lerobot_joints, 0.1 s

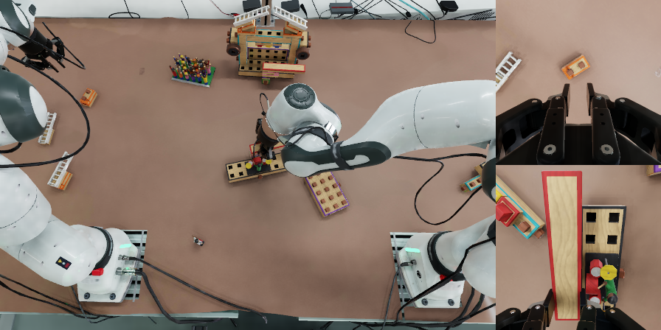R joints 43 22 15 -120 -4 154 136, 333 28 120, 6 21 -98, -97 -22 -11, 31. L joints -28 19 50 -114 -21 129 -8, 583 708 210, 8 1 -100, 64 -77 5, 23. Camera -49 58 1044, 33 1 -95, 1 -100 -1
{"right_j1.pos": 42.8, "right_j2.pos": 21.9, "right_j3.pos": 14.7, "right_j4.pos": -119.8, "right_j5.pos": -4.5, "right_j6.pos": 153.9, "right_j7.pos": 136.3, "right_grip.pos": 35, "left_j1.pos": -28.3, "left_j2.pos": 19.1, "left_j3.pos": 50.0, "left_j4.pos": -114.4, "left_j5.pos": -20.8, "left_j6.pos": 129.2, "left_j7.pos": -8.2, "left_grip.pos": 26}

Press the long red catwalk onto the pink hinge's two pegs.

{"right_j1.pos": 42.8, "right_j2.pos": 22.2, "right_j3.pos": 14.7, "right_j4.pos": -119.4, "right_j5.pos": -4.4, "right_j6.pos": 153.5, "right_j7.pos": 136.2, "right_grip.pos": 0, "left_j1.pos": -28.3, "left_j2.pos": 19.1, "left_j3.pos": 50.0, "left_j4.pos": -114.4, "left_j5.pos": -20.8, "left_j6.pos": 129.2, "left_j7.pos": -8.2, "left_grip.pos": 26}
